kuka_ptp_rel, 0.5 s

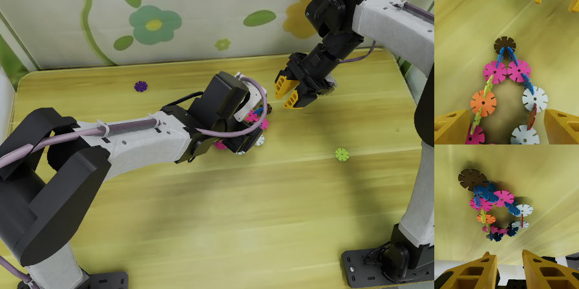R joints 14 120 97 -73 -33 79, 347 -132 112, -21 52 -83, -92 -39 -1, 21. L joints -47 104 59 -1 2 -1, 314 -36 83, 46 -52 -72, -74 -67 2, 58. Camera -54 79 736, 43 -8 -90, -9 -99 4

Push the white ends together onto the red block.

R: PTP_REL {A1 -0.72, A2 -0.38, A3 -0.06, A4 -0.80, A5 0.16, A6 -0.92}
R: GRIP(21.2)
L: PTP_REL {A1 -8.83, A2 4.41, A3 7.69, A4 -9.85, A5 -19.04, A6 -23.16}
L: GRIP(84.3)
